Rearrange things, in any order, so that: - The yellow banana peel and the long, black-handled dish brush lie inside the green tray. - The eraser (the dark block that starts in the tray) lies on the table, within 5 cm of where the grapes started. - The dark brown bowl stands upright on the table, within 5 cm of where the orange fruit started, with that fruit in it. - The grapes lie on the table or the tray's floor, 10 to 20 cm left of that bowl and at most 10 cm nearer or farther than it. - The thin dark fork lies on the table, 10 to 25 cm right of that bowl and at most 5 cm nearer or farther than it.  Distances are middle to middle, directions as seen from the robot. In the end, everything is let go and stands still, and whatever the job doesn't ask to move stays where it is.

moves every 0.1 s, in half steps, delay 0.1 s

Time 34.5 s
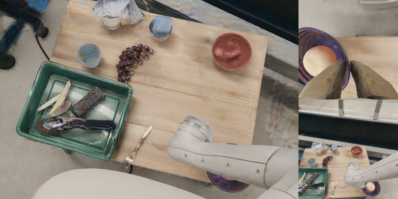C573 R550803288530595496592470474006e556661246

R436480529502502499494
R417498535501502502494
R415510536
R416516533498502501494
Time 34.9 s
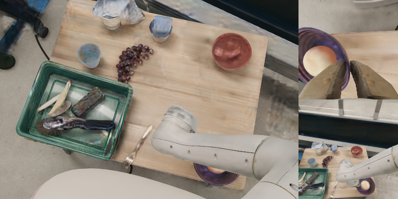C573 R538800293530595496591470471006e552661251

R416518533
R417524531500502500494
R418526533
R422532531498500501494
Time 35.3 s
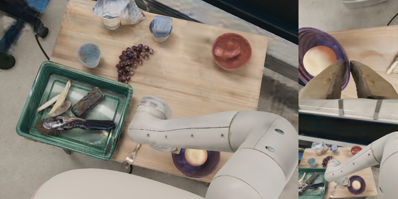C573 R521804300530595495590470468006e545666266

R426538530
R447544520
R466546512
R485532505
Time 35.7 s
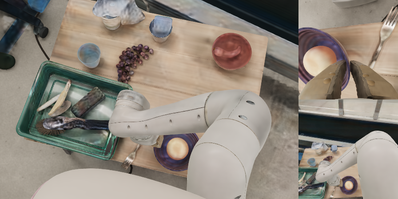C573 R508811305530595495590470468006e538672279

R494518502
R499510502
R501508502
R498504501500502500526
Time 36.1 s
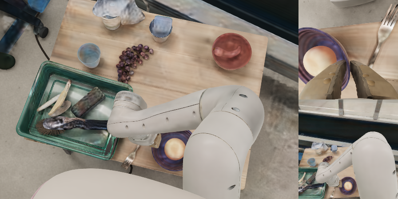C573 R507815305530595495590470469006e536675283

R498502501500502500526
R498502501500500500518
hold
hold
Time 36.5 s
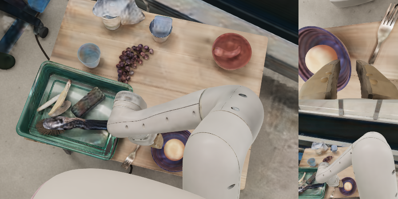C573 R507815305530595495590470468030e536675283

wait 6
R492480502502502501500
R482458503
R468448503520510511500
R458452500537520520500
